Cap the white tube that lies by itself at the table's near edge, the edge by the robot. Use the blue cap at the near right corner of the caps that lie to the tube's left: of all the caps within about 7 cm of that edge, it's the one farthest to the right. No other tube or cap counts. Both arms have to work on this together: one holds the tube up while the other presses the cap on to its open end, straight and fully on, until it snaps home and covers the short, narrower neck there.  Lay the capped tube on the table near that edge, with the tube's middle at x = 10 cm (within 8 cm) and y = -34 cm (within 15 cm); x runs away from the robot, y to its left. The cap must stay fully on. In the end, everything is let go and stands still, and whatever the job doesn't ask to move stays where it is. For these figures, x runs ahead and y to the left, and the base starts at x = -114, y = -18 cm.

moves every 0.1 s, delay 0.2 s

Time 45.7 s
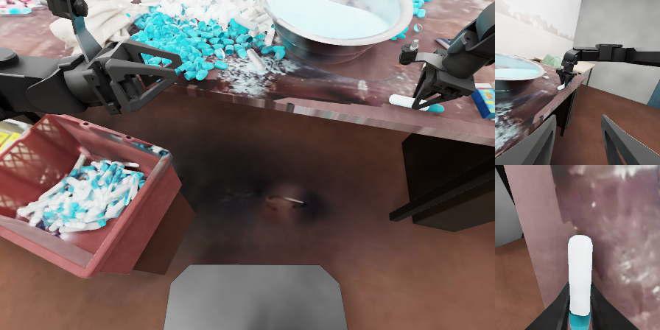C560 R592589341489599505534499594019e627516275 L472546318599490511508478403048e374520268

R498501503
R498500502
R498500502
R497500502
R497500502
R497500502
R497500502
R497500502
R498500502
hold
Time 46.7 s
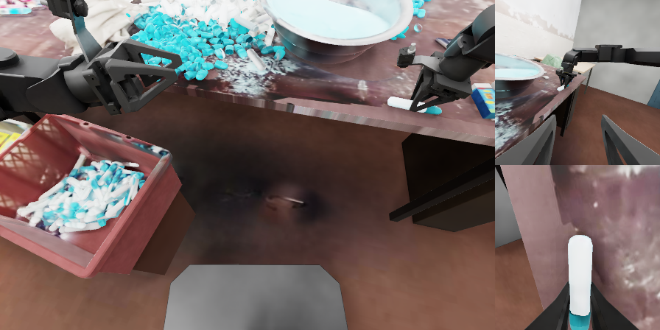C560 R592590341489599504534500594019e627516275 L472546318599490511508478403048e374520268

hold
hold
R500501500500500501529
R500501500500500501529
R501501500500501500525
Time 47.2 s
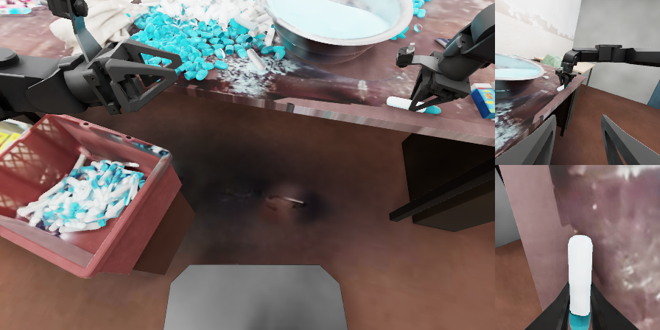C560 R592590341489599505534500594022e627516275 L472546318599490511508478403048e374520268

R500500500500500500506
hold
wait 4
R500484500
R500468499
R498456497
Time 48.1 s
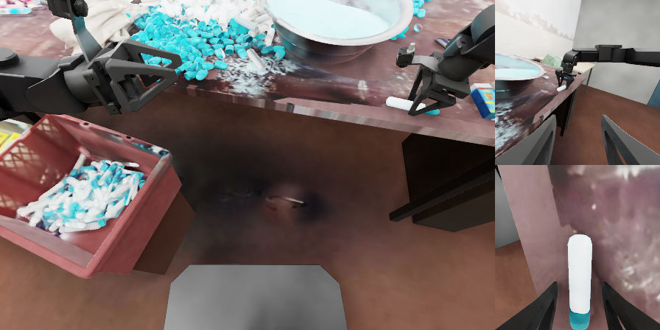C560 R592590340489599503535501594047e627515275 L472546318599490511508478403048e374520268

R498455491
R499460483
R498462482
R498475488
R499490494e503490494
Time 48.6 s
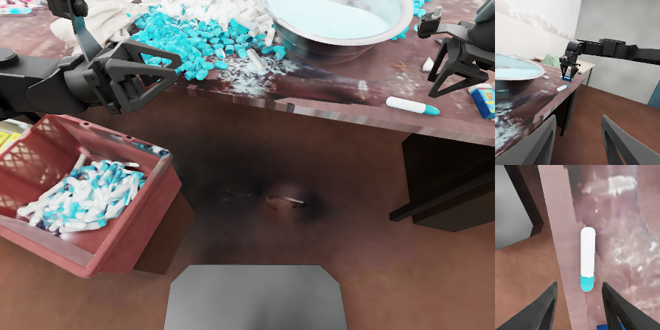C560 R590570337488599504535501594047e630509271 L472546318599490511508478403048e374520268

R501498497e501493498
R502497498
R501496499
R501497498
R501497498
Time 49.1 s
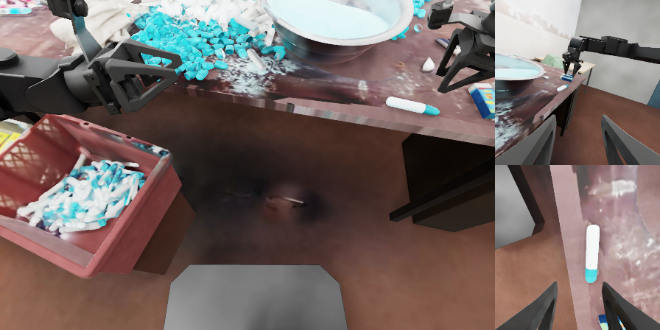C560 R590568336489599504534500594047e631506269 L472546318599490511508478403048e374520268

R501497498
R501497498
R501497498
R502497499
R501499499
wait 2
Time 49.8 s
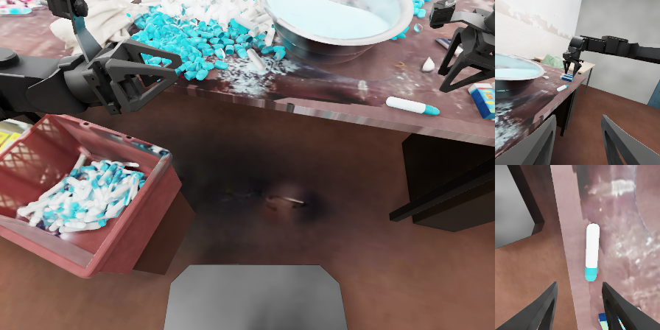C560 R590568335489599505534499594047e631506268 L472546318599490511508478403048e374520268

hold
hold
hold
hold
hold
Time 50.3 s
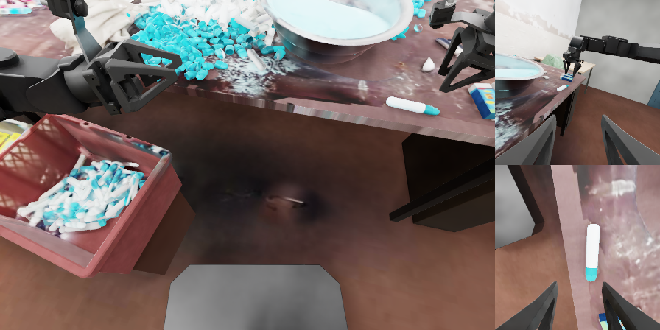C560 R590568335489599504534500594047e631505268 L472546318599490511508478403048e374520268

hold
hold
hold
hold
hold
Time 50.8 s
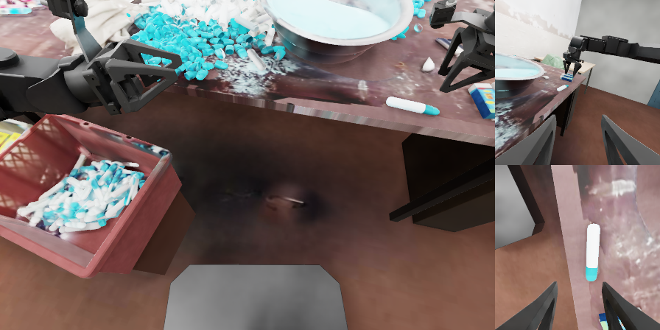C560 R590568335489599504534500594047e631505268 L472546318599490511508478403048e374520268

done
